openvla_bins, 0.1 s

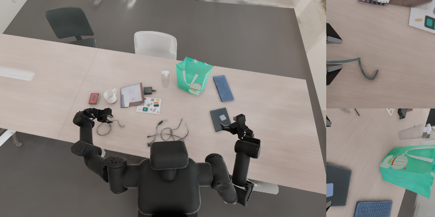R 444 86 1191, -33 -41 85, 91 -39 17, 100. L -419 88 1373, 45 30 84, 6 93 -36, 33. Camera 1342, -1 -42 -91

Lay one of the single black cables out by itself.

115 130 133 121 126 113 136 133 124 116 127 130 140 80
